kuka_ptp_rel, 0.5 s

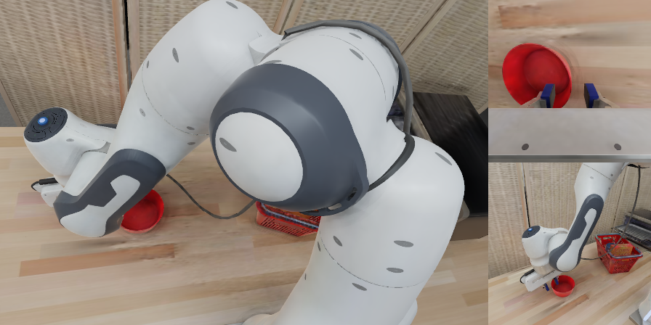R joints 22 22 22 -135 -29 142 114, 341 318 70, 0 -23 -97, 0 97 -23, 40. Camera -16 245 806, 51 -29 -81, -17 -96 24

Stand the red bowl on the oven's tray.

PTP_REL {A1 1.19, A2 3.33, A3 -2.19, A4 0.27, A5 -2.98, A6 2.71, A7 2.13}
GRIP(40.3)
